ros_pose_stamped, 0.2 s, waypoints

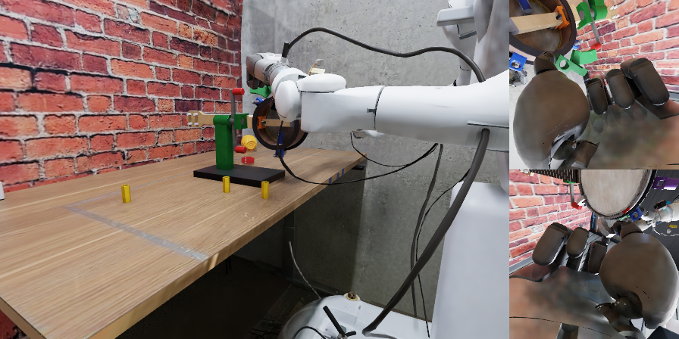R 369 -117 253, 41 86 -31, -57 -3 -82, 10, tips -59 -153 225, -58 -171 225, -30 -140 134, -6 -137 139, 10 -146 127. L 415 122 279, 54 -63 -56, 69 -5 72, 57, tips -67 138 220, -67 209 220, -28 153 120, -7 157 116, 12 161 110. Camera 28 820 242, 52 -83 -22, -85 -53 0
right_pose: {position: {x: 0.3687, y: -0.1165, z: 0.2534}, orientation: {x: -0.716, y: 0.378, z: 0.023, w: 0.587}}
right_gripper: {position: 0.0101}
right_thumb: {thumb_x: -0.0590, thumb_y: -0.1528, thumb_z: 0.2251}
right_index: {index_x: -0.0579, index_y: -0.1709, index_z: 0.2246}
right_middle: {middle_x: -0.0296, middle_y: -0.1397, middle_z: 0.1344}
right_ring: {ring_x: -0.0060, ring_y: -0.1370, ring_z: 0.1394}
right_little: {little_x: 0.0096, little_y: -0.1465, little_z: 0.1271}
left_pose: {position: {x: 0.4151, y: 0.1218, z: 0.2794}, orientation: {x: 0.725, y: 0.504, z: 0.044, w: 0.468}}
left_gripper: {position: 0.0572}
left_thumb: {thumb_x: -0.0665, thumb_y: 0.1380, thumb_z: 0.2199}
left_index: {index_x: -0.0665, index_y: 0.2092, index_z: 0.2200}
left_middle: {middle_x: -0.0280, middle_y: 0.1532, middle_z: 0.1198}
left_ring: {ring_x: -0.0075, ring_y: 0.1571, ring_z: 0.1162}
left_little: {little_x: 0.0119, little_y: 0.1612, little_z: 0.1100}

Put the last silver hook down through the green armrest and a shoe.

right_pose: {position: {x: 0.3687, y: -0.1169, z: 0.2532}, orientation: {x: -0.715, y: 0.379, z: 0.024, w: 0.587}}
right_gripper: {position: 0.0000}
right_thumb: {thumb_x: -0.0593, thumb_y: -0.1525, thumb_z: 0.2253}
right_index: {index_x: -0.0578, index_y: -0.1706, index_z: 0.2244}
right_middle: {middle_x: -0.0296, middle_y: -0.1398, middle_z: 0.1342}
left_pose: {position: {x: 0.3943, y: 0.0913, z: 0.2852}, orientation: {x: 0.712, y: 0.486, z: 0.017, w: 0.506}}
left_gripper: {position: 0.0138}
left_middle: {middle_x: -0.0280, middle_y: 0.1533, middle_z: 0.1197}
left_ring: {ring_x: -0.0075, ring_y: 0.1570, ring_z: 0.1163}
